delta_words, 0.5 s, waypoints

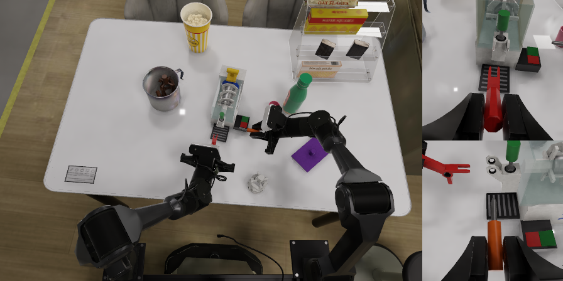R 153 850 382, -74 65 20, 26 0 96, 11. L 10 851 318, 19 52 83, 98 -3 -21, 13. Camera 978, 1 92 38, 100 -1 0

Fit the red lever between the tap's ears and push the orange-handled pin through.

R right 0 close 11 L right 8 up 9 away 4 tipaway 2 cw 1 tipleft 1 close 13
